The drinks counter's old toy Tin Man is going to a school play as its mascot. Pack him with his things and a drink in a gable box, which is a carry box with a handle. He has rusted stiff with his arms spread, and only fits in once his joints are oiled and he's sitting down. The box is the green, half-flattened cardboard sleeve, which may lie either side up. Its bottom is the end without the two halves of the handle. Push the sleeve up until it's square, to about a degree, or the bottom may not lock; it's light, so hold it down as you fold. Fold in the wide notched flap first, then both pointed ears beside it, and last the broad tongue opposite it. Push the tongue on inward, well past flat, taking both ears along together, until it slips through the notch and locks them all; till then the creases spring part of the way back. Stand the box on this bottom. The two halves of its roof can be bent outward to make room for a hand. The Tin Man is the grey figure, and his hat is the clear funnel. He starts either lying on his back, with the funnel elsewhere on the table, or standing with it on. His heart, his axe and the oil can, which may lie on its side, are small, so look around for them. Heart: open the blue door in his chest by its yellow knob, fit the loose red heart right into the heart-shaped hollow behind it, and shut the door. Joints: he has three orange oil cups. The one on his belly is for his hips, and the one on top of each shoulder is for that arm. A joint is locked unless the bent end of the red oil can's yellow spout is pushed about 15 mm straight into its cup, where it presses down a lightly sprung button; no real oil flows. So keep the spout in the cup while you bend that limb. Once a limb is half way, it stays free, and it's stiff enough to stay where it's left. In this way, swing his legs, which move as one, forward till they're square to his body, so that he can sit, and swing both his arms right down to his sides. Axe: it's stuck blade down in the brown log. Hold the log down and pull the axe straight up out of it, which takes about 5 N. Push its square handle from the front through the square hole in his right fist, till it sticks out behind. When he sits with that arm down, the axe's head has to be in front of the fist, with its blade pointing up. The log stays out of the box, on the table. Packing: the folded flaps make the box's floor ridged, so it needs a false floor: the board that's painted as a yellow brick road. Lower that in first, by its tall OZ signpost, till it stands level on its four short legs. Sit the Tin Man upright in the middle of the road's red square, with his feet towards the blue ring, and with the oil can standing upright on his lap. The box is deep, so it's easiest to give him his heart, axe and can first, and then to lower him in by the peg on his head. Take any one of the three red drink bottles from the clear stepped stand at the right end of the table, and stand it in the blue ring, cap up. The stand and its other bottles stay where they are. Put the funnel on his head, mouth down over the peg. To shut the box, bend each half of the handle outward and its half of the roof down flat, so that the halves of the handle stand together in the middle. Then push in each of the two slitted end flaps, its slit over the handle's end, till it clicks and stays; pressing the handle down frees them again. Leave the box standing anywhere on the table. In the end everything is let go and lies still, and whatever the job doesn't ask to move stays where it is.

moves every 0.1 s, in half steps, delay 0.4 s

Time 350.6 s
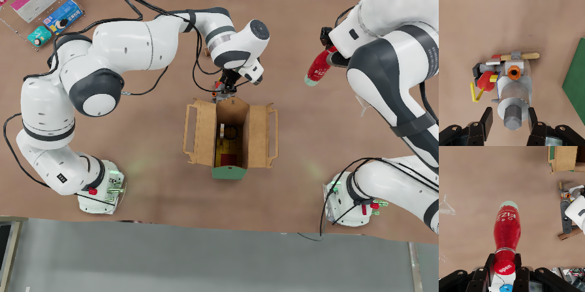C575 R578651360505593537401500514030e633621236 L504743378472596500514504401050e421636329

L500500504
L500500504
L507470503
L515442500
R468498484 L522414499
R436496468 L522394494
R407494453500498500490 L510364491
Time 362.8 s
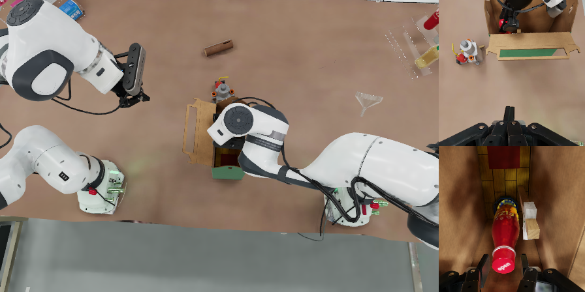C575 R511726338500592539400498505046e607617258 L445677333534594498494500400000e339630248

R509506495
R509506495
R508486486
R507468479
R508450473
R510440467
R513416471498502495500
R511392474498504495500
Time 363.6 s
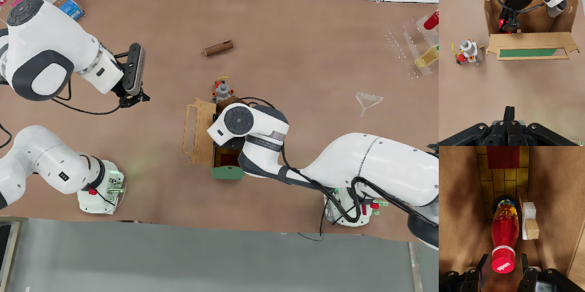C575 R511725338499592540400497505046e608617258 L445677333534594498494500400000e339630248

R510374476498502495500
R511366474
R510354476493506501500
R509342480488510508500
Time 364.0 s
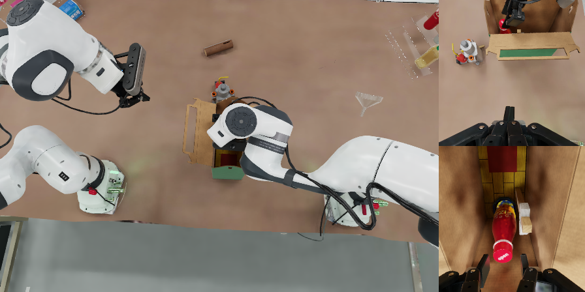C575 R511715335499592540400497505046e612616255 L445677333534594498494500400000e339630248

R486370507477526523500
R464402532465540535500
R446456564455552537500
R436492586449560537500
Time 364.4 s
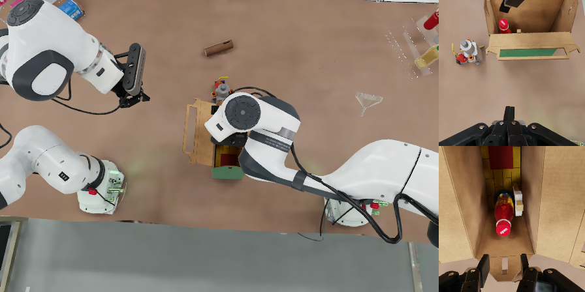C575 R510695334499591541401494509046e616616253 L445677333534594498494500400000e339630248

R439512574450552529500
R444510554457540523500
R453494532465528520500e476502590
R454486535469534517500e438522527
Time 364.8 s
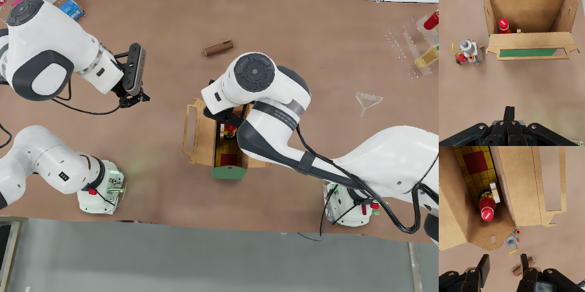C575 R505684344491594532408479534046e615615261 L445677333534594498494500400000e339630248

R462496532474532510500
R472528553471546501500
R479556578469560495500
R502582590471572487500
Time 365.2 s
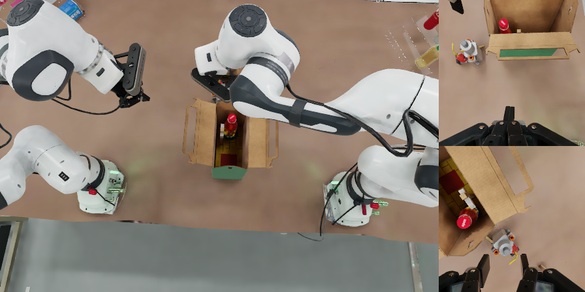C575 R498686354483597516420476555046e610614278 L445677333534594498494500400000e339630248

R522600590472576479500
R529616567479578473500
R528620547484580471500
R514634523491562476500
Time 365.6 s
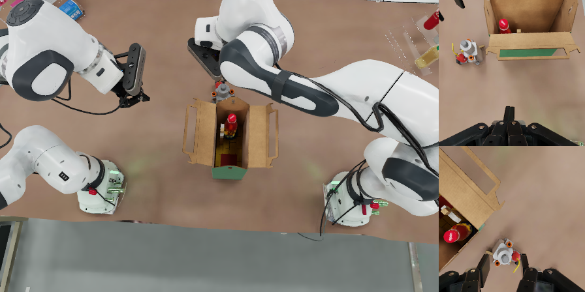C575 R496690365481598505441485579046e598620281 L445677333534594498494500400000e339630248

R502646510495542481500
R494606499497522488500
R489562500498510495500
R486520498
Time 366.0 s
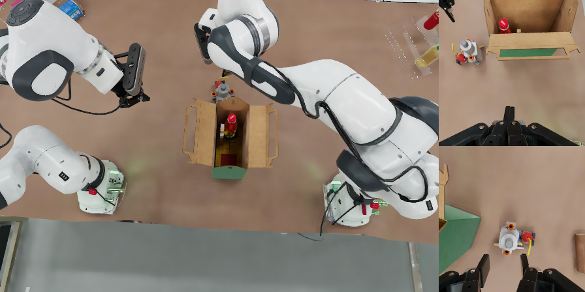C575 R504709377495600501476498597046e584629283 L445677333534594498494500400000e339630248

R482494496
R480486496498500505500
R481486494
R482488492
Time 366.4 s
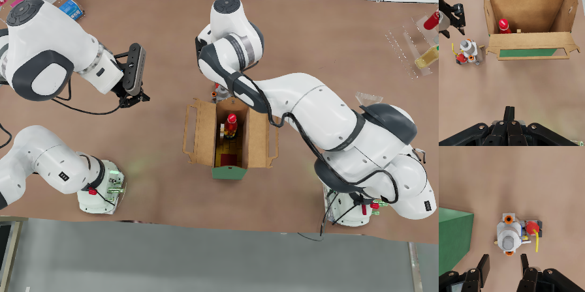C575 R505724377503600501486500599046e577636283 L445677333534594498494500400000e339630248

R482490492
R482490492
R482490492
R482490492
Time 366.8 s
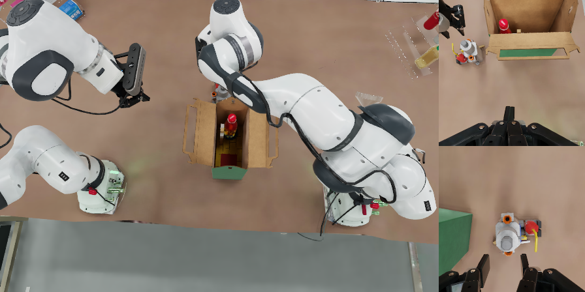C575 R505724378502600501486499599046e577636283 L445677333534594498494500400000e339630248

R482490492
R485490494
R493494495
R500498496
R502500496
R503500497
R503500497
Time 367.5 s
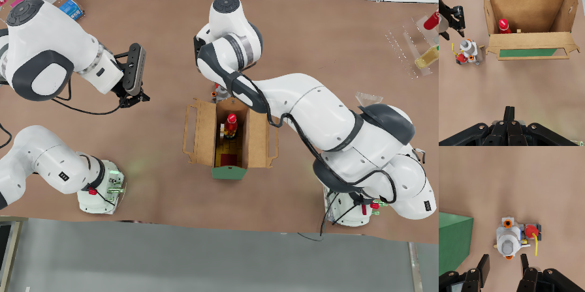C575 R502722377500600501486499599046e576636283 L445677333534594498494500400000e339630248

R503500497
R502500496
R502500496
R502500496
R503500497
R503500497
R503500497
R507528499
R509552500
R511558500
R507566503
R503562508
R500556509
R500548509504496502500
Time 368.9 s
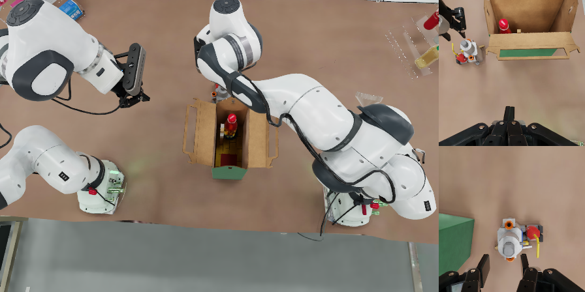C575 R503726376500600499487501599046e576637283 L445677333534594498494500400000e339630248

R501542507504496502500
R499530506504496502500
R499526506503496503500
R499524506503496503500
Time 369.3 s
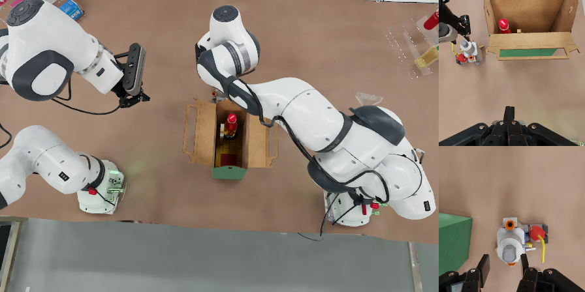C575 R504733376501600498487502599046e574640284 L445677333534594498494500400000e339630248

R499526506503496503500
R499530506504496502500
R499528506504496502500
R499524506504496502500
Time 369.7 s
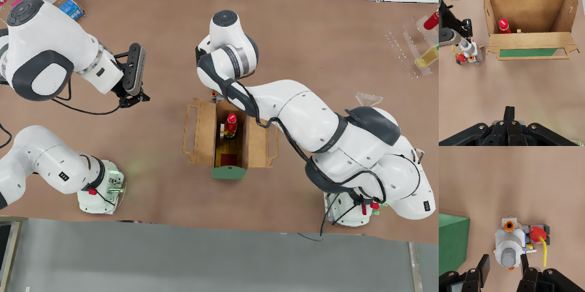C575 R504736376501600498487502599046e573641284 L445677333534594498494500400000e339630248

R499518506504496502500
R499514506503496503500
R499510506503496503500
R499510506503496503500
